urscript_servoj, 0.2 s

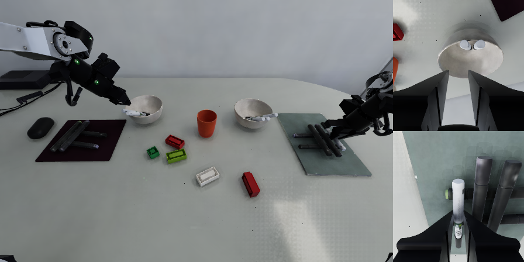R joints -27 130 96 -46 -5 -27, 421 -493 36, 19 0 -98, 1 100 0, 13. L joints 0 112 88 -39 18 31, 470 238 150, 44 -30 -85, 58 82 1, 26. Camera 30 -1 463, 70 0 -71, 1 -100 0
servoj([-0.4764, 2.2695, 1.6828, -0.8098, -0.0951, -0.4634]) # right
rq_move(217) # right
servoj([0.0073, 1.9513, 1.5283, -0.6757, 0.3108, 0.5410]) # left
rq_move(181) # left

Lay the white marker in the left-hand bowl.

servoj([-0.4682, 2.2087, 1.7425, -0.9102, -0.0913, -0.4402]) # right
rq_move(255) # right
servoj([-0.0253, 1.9084, 1.4486, -0.6100, 0.3512, 0.5607]) # left
rq_move(178) # left
